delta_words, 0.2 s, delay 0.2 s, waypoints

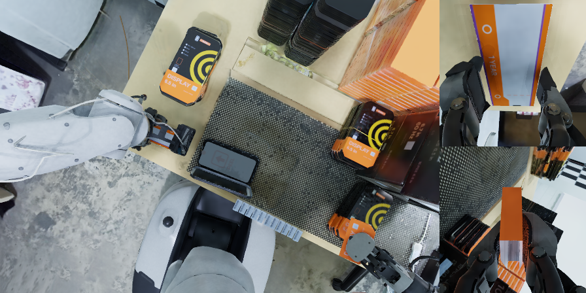R 293 542 -219, -66 48 58, -50 -85 15, 14. L -183 665 24, 0 100 0, -38 0 -92, 52. Camera 708, 0 100 -3, 100 0 0

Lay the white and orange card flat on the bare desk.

R up 1 away 1 close 4 L left 26 down 12 away 19 ccw 1 tipright 1 close 4
